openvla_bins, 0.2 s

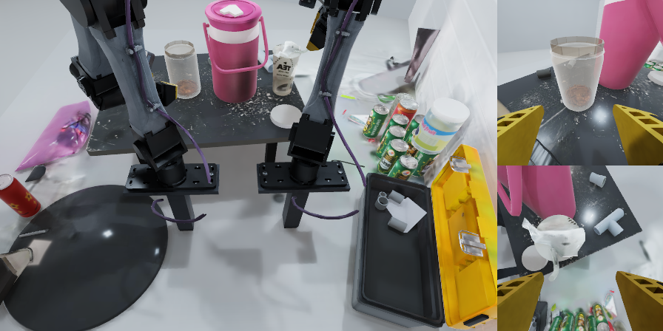R 178 -356 797, -55 45 70, 25 -71 65, 92. L -241 -232 790, 57 -42 71, 81 45 -38, 92. Camera 749, 2 -64 -76

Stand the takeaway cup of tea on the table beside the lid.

128 128 128 128 129 129 254 128 128 128 128 128 128 255
